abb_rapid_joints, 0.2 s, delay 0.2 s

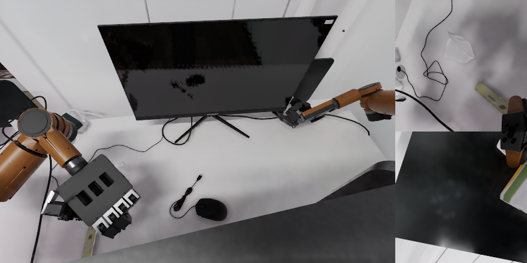R joints 116 -45 25 12 -13 99 108, 623 -541 65, 97 22 4, 23 -95 -19, 38, tips -92 -72 150, -111 -132 148, -78 -139 146, -37 -90 43, -19 -109 34. L joints -109 -72 -72 99 -98 -102 -97, 265 225 112, 12 29 -95, -26 -92 -31, 51, tips -96 74 149, -104 127 154, -80 144 150, -37 91 42, -19 109 35. Torso joints 500. Base. Head -12 55. Camera 96 -13 705, 57 -12 -82, -21 -98 0
T_ROB_R: MoveAbsJ [115.7,-44.7,25.1,12.1,-13.3,99.5,107.6], vmax, fine, tool0;
T_ROB_R: g_MoveTo 38.3;
T_ROB_R: Set_thumb [-92.0,-72.0,150.2];
T_ROB_R: Set_index [-111.0,-132.1,148.2];
T_ROB_R: Set_middle [-78.1,-139.3,146.3];
T_ROB_R: Set_ring [-37.2,-90.2,42.7];
T_ROB_R: Set_little [-19.3,-109.0,33.7];
T_ROB_L: MoveAbsJ [-109.0,-72.0,-72.4,98.6,-97.7,-102.5,-97.1], vmax, fine, tool0;
T_ROB_L: g_MoveTo 51.1;
T_ROB_L: Set_thumb [-95.8,74.3,148.8];
T_ROB_L: Set_index [-103.8,126.5,153.6];
T_ROB_L: Set_middle [-79.8,143.8,149.6];
T_ROB_L: Set_ring [-37.3,90.8,41.9];
T_ROB_L: Set_little [-18.5,109.2,35.0];
Set_torso [500.0];
Set_base [0.0,0.0,0.0];
Set_head [-12.0,54.9];

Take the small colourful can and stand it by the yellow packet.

T_ROB_R: MoveAbsJ [114.7,-41.7,26.0,15.2,-13.7,100.0,107.6], vmax, fine, tool0;
T_ROB_R: g_MoveTo 34.6;
T_ROB_R: Set_thumb [-92.1,-72.1,150.2];
T_ROB_R: Set_index [-111.0,-132.3,148.7];
T_ROB_R: Set_middle [-78.1,-139.4,146.3];
T_ROB_R: Set_ring [-37.2,-90.4,43.2];
T_ROB_R: Set_little [-19.3,-109.2,34.1];
T_ROB_L: g_MoveTo 50.0;
T_ROB_L: Set_thumb [-95.7,74.2,148.9];
T_ROB_L: Set_index [-104.0,126.7,153.7];
T_ROB_L: Set_middle [-79.8,143.9,149.6];
T_ROB_L: Set_ring [-37.5,91.0,41.7];
T_ROB_L: Set_little [-18.7,109.4,34.8];
Set_head [-11.9,54.9];
